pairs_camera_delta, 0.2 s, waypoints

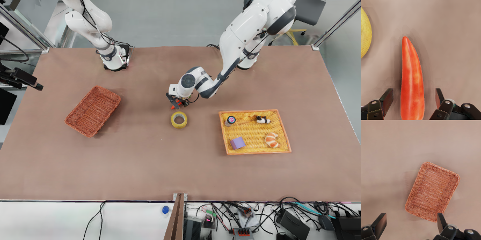R -553 -121 514, 4 30 95, -99 -8 7, 78. L -3 -142 1014, -13 15 98, -61 -79 4, 65. Camera 938, -2 -34 -94

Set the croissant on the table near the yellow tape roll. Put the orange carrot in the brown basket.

R: position x=+71 y=-21 z=+31 rotation rx=-0.8 ry=+1.5 rz=+4.2 grip=-2 | L: position x=+14 y=-26 z=-75 rotation rx=-0.1 ry=+0.1 rz=-1.2 grip=+1
